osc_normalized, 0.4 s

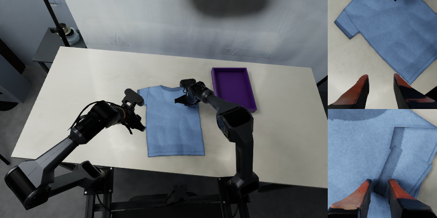R 424 -95 21, 24 5 -97, 21 -98 0, 25. L 222 146 219, 36 -24 -90, -56 -83 0, 35. Camera -104 21 952, 46 1 -89, 7 -100 2

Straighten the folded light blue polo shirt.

[-0.007, -0.003, -0.001, 0.000, 0.000, 0.000, 0.52, 0.000, 0.000, 0.000, 0.000, 0.000, 0.000, 0.28]
